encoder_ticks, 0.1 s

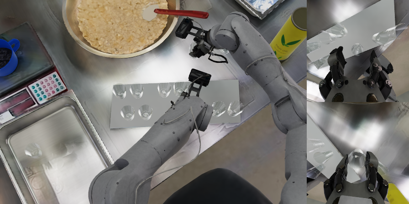R joints -19 -46 39 -57 -27 -24 70, 598 -371 113, 37 21 -91, 49 -87 0, 51. L joints 159 114 -149 -59 -40 20 -38, 410 -244 127, 27 -33 -91, -77 -63 0, 75. Camera 194 53 1194, 27 -16 -95, -51 -86 0
1829,1527,2497,1400,1745,1779,2841,51,3859,3349,357,1378,1594,2276,1619,75

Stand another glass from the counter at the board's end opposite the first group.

1823,1536,2498,1383,1750,1787,2843,10,3852,3329,357,1354,1592,2276,1623,75
